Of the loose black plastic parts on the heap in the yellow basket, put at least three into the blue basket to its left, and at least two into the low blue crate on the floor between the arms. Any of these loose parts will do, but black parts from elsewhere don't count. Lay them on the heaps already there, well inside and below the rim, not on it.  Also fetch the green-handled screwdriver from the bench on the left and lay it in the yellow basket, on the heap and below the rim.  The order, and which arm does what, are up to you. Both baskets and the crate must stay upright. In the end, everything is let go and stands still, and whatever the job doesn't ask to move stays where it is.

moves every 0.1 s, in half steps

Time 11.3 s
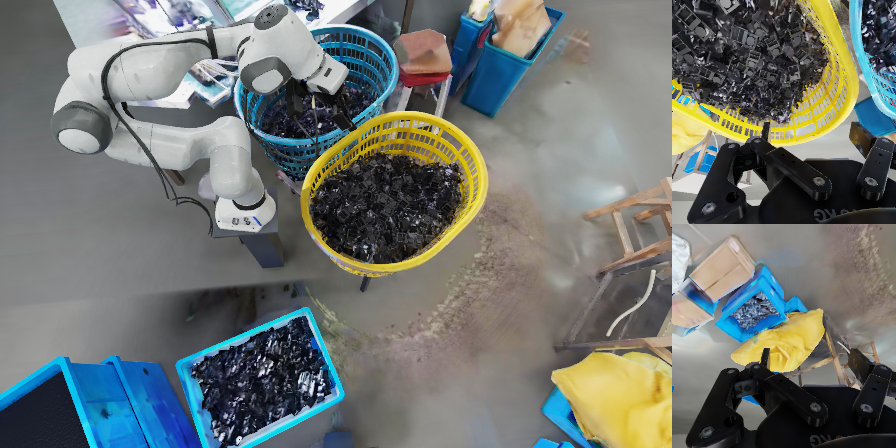C566 R607686169546588508488497599088e457640167 L514682410550586507489499599088e365642381

L503514481498496504500
L504526463497494510500
L508546434495490518500
L512554423494486520500
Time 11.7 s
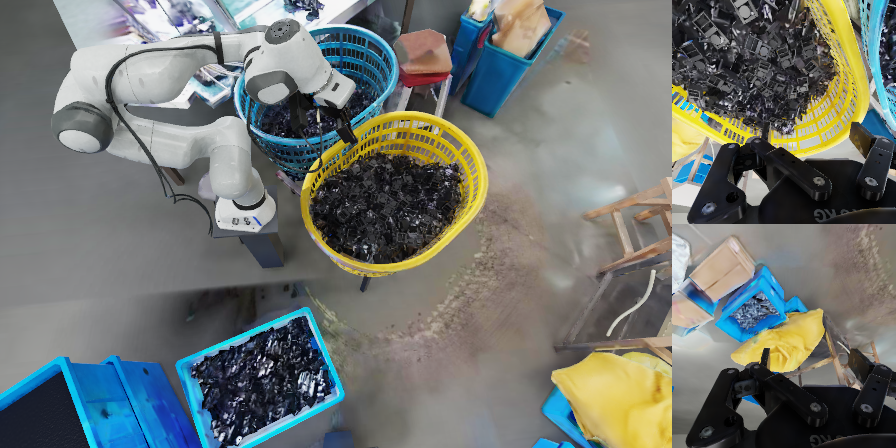C566 R607686169546588508488497599088e457640167 L515689401542590507483500599088e369639380

L515568404492482523500
L516574395490478527500
L515576388490478531500
L517574389489476533500
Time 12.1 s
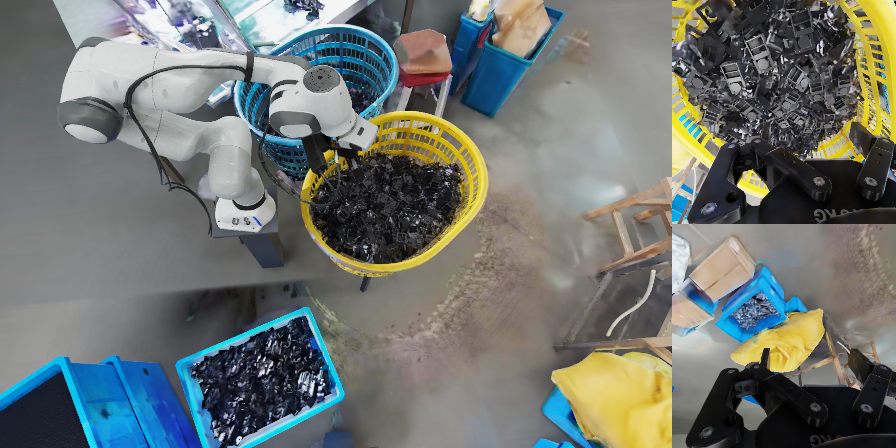C566 R607686169546588508488497599088e457640167 L517705379522597505468502595088e383627380

L515568392490478531490
L516564398490482527490
L512548414495486518476
L509538428496490512484
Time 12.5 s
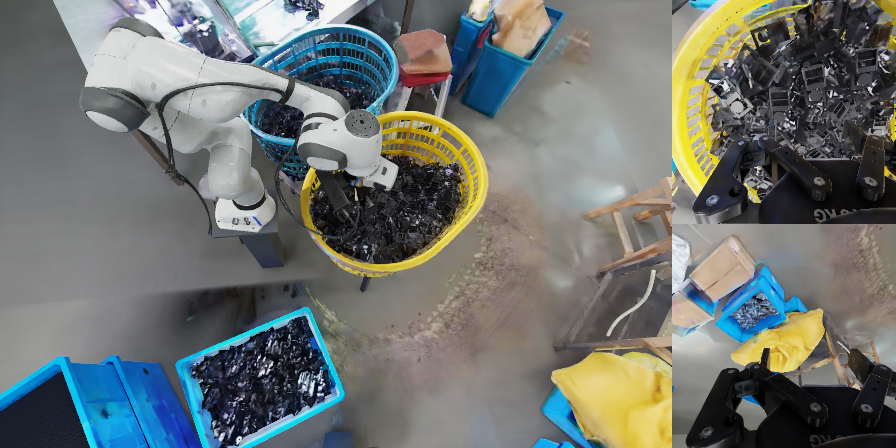C566 R607686169546588508488497599088e457640167 L520717360505600502456501590071e402618379

L508524447497494510473
L505518457495494509483
L506508480497496505490
L502502492
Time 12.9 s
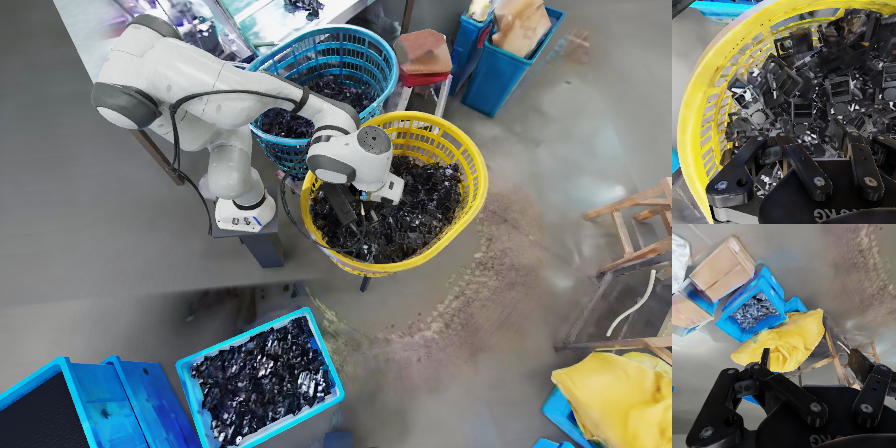C566 R607686169546588508488497599088e457640167 L521720353500600500453500588049e409616378

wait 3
L498506499
L498512499
L500512500
L501514498
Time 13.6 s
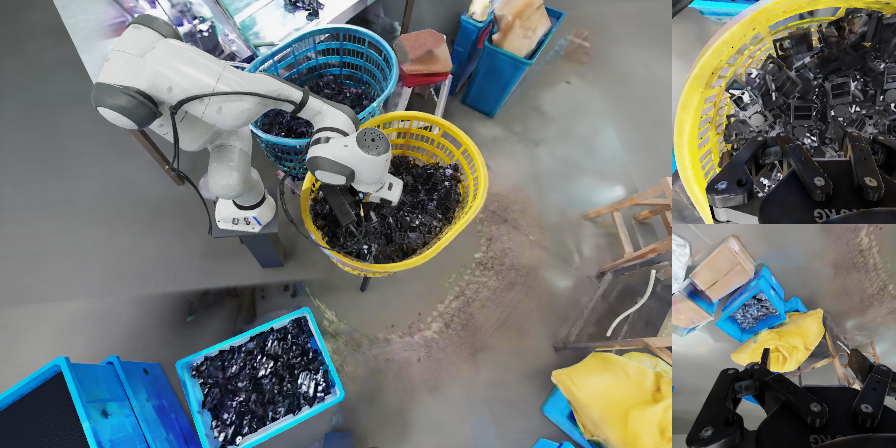C566 R607686169546588508488497599088e457640167 L521722353500600500453500588049e410616378

L501514498
L501514498
L504514497
L504514497
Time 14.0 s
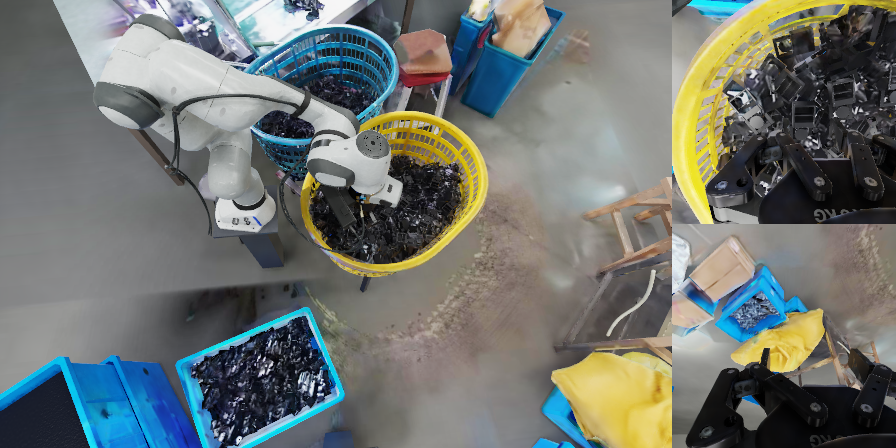C566 R607686169546588508488497599088e457640167 L521724353500600500453500588049e411616378

L501514498
L501512498
L501514498
L501514498
